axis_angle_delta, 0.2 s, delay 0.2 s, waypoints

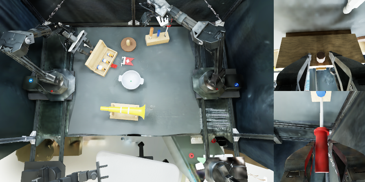R 325 -206 196, 4 -51 -86, 99 15 -4, 21. L 197 265 79, -33 -64 -70, 89 -46 0, 34. Camera -266 -8 1058, 21 -1 -98, -1 -100 1

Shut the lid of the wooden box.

right position: 0.0 0.0 -0.2; rotation: -0.67 -0.65 -0.37 0.4; gripper: 4.0
left position: -0.2 -0.2 0.0; rotation: 0.49 -0.23 -0.84 0.5; gripper: 3.4
